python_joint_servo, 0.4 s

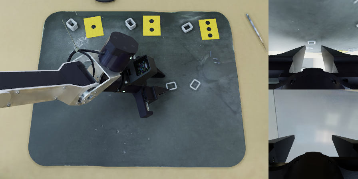R joints 22 2 0 3 32 -8, 233 -359 174, 98 -19 2, 19 97 -12, 88. L joints -51 114 60 11 20 17, 258 -70 28, 17 -75 -64, 98 22 0, 35. Camera -7 -5 706, 35 0 -94, -1 -100 -1
right.servo_j([0.379, 0.028, 0.006, 0.047, 0.564, -0.138])
right.gripper.move(0.088)
left.servo_j([-0.885, 1.997, 1.048, 0.197, 0.344, 0.304])
left.gripper.move(0.035)

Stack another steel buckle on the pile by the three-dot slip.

left.servo_j([-0.909, 2.067, 1.077, 0.243, 0.321, 0.284])
left.gripper.move(0.036)
